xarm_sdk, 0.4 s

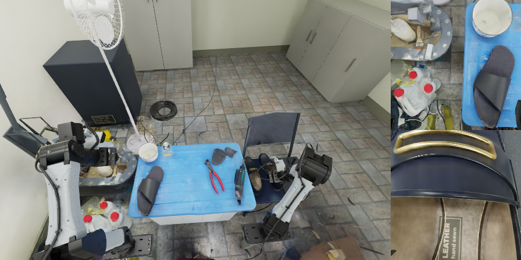R 315 -517 86, 48 3 -87, 6 -100 -1, 86. L 272 359 508, 47 2 -88, 2 -100 -1, 97. Camera -110 9 1090, 65 -4 -76, -9 -100 -2
right.set_servo_cartesian([315.4, -517.0, 86.2, -179.6, -29.0, 3.1])
right.set_gripper_position(743)
left.set_servo_cartesian([271.6, 358.8, 507.6, -179.2, -27.8, 0.5])
left.set_gripper_position(839)

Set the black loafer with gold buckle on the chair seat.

right.set_servo_cartesian([317.3, -516.8, 69.0, -180.1, -29.9, 3.4])
right.set_gripper_position(383)
left.set_servo_cartesian([271.8, 358.8, 507.7, -179.2, -27.8, 0.5])
left.set_gripper_position(849)
